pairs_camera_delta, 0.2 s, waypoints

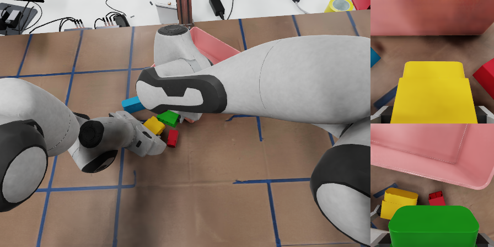R -49 -28 752, -7 65 76, 89 38 -24, 62. L -127 27 849, 37 0 93, 76 58 -31, 61. Camera 804, -6 -41 -91

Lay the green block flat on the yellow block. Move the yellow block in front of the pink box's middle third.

R: position x=-43 y=-12 z=+28 rotation rx=-1.6 ry=+1.6 rz=+7.2 grip=-41 | L: position x=-1 y=-2 z=+11 rotation rx=-0.2 ry=-0.2 rz=-0.6 grip=-41
